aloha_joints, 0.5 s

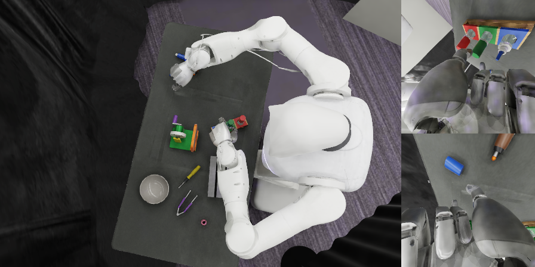R joints 78 -47 3 64 -148 -7 28, 578 -275 80, 40 -20 -90, -65 -75 -12, 44, tips -54 -63 200, -52 -116 198, -28 -72 101, -7 -73 95, 13 -82 86. L joints 90 -38 -22 112 -78 -5 -15, 309 -75 120, -24 -47 -85, 88 -47 1, 35, tips -49 68 196, -48 113 196, -26 75 101, -7 77 96, 12 80 85. Camera 393 244 1402, 3 -20 -98, -99 -14 0
[1.571, -0.664, -0.393, 1.955, -1.369, -0.091, -0.257, 0.37, -0.049, 0.068, 0.196, -0.048, 0.113, 0.196, -0.026, 0.075, 0.101, -0.007, 0.077, 0.096, 0.012, 0.080, 0.085, 1.368, -0.813, 0.048, 1.110, -2.589, -0.129, 0.493, 0.46, -0.054, -0.063, 0.200, -0.052, -0.116, 0.198, -0.028, -0.072, 0.101, -0.007, -0.073, 0.095, 0.013, -0.082, 0.086]

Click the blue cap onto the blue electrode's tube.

[1.571, -0.664, -0.392, 1.955, -1.369, -0.091, -0.257, 0.40, -0.049, 0.069, 0.196, -0.048, 0.112, 0.196, -0.026, 0.075, 0.101, -0.007, 0.077, 0.096, 0.012, 0.080, 0.085, 1.633, -0.721, -0.534, 0.975, -2.590, -0.402, 0.283, 0.48, -0.054, -0.063, 0.200, -0.052, -0.116, 0.198, -0.028, -0.072, 0.101, -0.007, -0.073, 0.095, 0.013, -0.082, 0.086]
